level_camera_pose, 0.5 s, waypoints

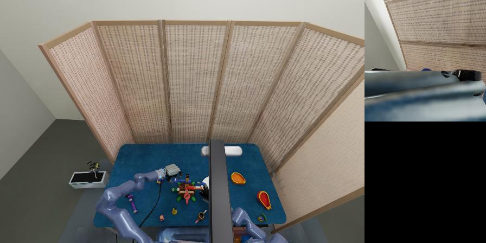R 164 1121 465, -26 -48 84, -16 88 46, 21, tips -33 86 128, -31 129 131, -28 83 92, -42 84 79, -72 97 93. L -51 1084 479, 18 89 -42, 79 12 60, 36, tips 18 78 125, 15 136 127, 15 85 84, 29 85 71, 58 99 87. Camera 1302, 0 72 70, 100 0 0
R541780366474452584484588546021t500500500i500500500m500500500r500500500l500500500 L487771370518589458579512560036t500500500i500500500m500500500r500500500l500500500

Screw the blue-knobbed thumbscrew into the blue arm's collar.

R534776369454453575498585552000i500499500 L487771370518589458579512561000t500499500i500499500
